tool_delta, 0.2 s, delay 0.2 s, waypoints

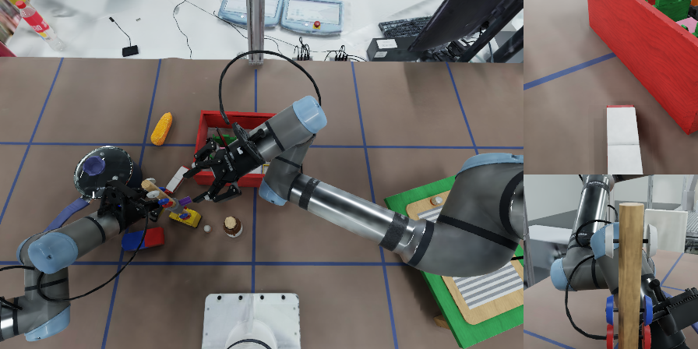R -150 534 173, -84 34 -41, -44 0 90, 61. L -308 738 216, 36 71 61, 86 0 -51, 41. Camera 788, 1 93 36, 100 -1 0

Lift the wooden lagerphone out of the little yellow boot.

R522502512501500499501 L500499500499500500501
